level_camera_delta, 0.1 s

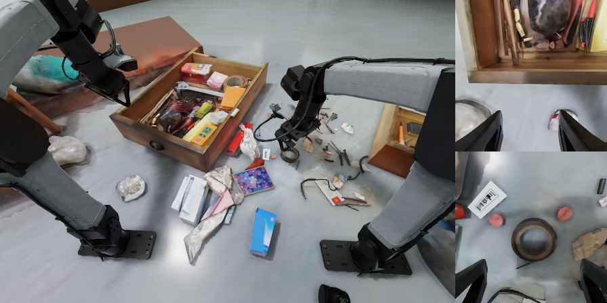R 193 475 394, -2 100 9, 79 -4 61, 85. L -330 328 446, 0 98 20, 89 9 -44, 51. Camera 557, -3 80 60, 100 4 0

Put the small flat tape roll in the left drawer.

R500514508503494502501 L500500500500500500501
